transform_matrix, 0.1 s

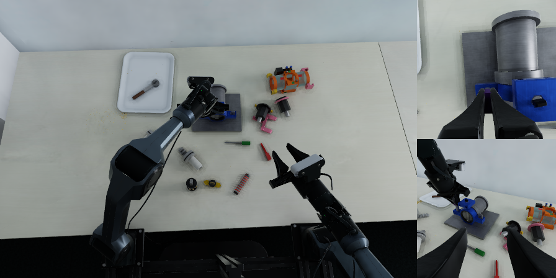R 234 -184 209, 88 41 -23, 42 -91 -2, 43. L 428 36 96, 38 -2 -93, -4 -100 1, 10. Camera -5 42 993, 34 -2 -94, -3 -100 1
right matrix: 0.213 0.420 0.882 0.234 0.081 -0.908 0.412 -0.184 0.974 -0.016 -0.228 0.209; gripper: 0.043
left matrix: 0.925 -0.041 0.377 0.428 -0.034 -0.999 -0.024 0.036 0.377 0.010 -0.926 0.096; gripper: 0.010

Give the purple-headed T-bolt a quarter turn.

right matrix: 0.213 0.419 0.883 0.234 0.080 -0.908 0.412 -0.184 0.974 -0.017 -0.227 0.209; gripper: 0.042
left matrix: 0.924 -0.016 0.383 0.428 -0.019 -1.000 0.002 0.039 0.383 -0.009 -0.924 0.097; gripper: 0.000
